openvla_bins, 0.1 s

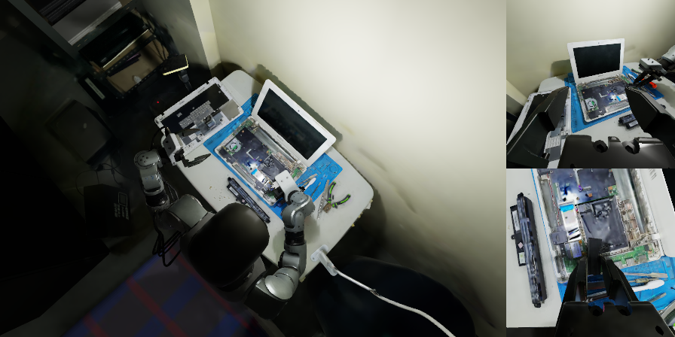R 103 64 959, -30 -28 91, 85 -51 13, 18. L -158 -78 815, 88 -35 31, 42 89 -18, 82. Camera 1004, 0 -18 -98

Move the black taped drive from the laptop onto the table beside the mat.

129 139 126 128 128 128 12 128 128 128 128 128 128 255
